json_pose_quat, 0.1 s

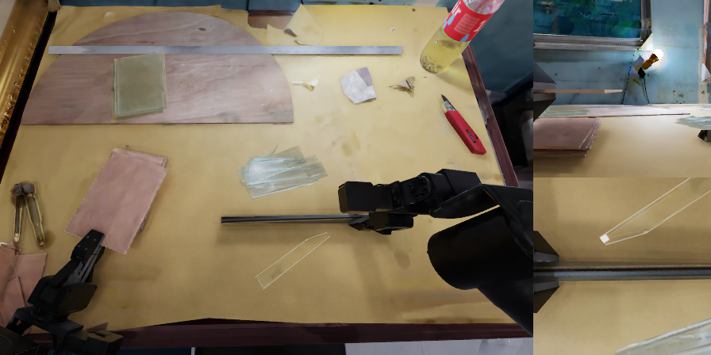R 261 -177 23, 0 26 -96, 100 0 0, 18. L 218 338 74, 93 -36 1, 1 -1 -100, 3. Camera 160 30 572, 33 -3 -94, -2 -100 2
{"right": {"position": [0.261, -0.177, 0.023], "rotation": [0.092, -0.702, -0.700, -0.095], "gripper": 0.018}, "left": {"position": [0.218, 0.338, 0.074], "rotation": [0.401, -0.400, 0.579, -0.586], "gripper": 0.003}}

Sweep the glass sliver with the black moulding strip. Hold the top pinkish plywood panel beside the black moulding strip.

{"right": {"rotation": [0.092, -0.702, -0.700, -0.096], "gripper": 0.015}, "left": {"position": [0.177, 0.305, 0.070], "rotation": [0.348, -0.349, 0.616, -0.615], "gripper": 0.000}}
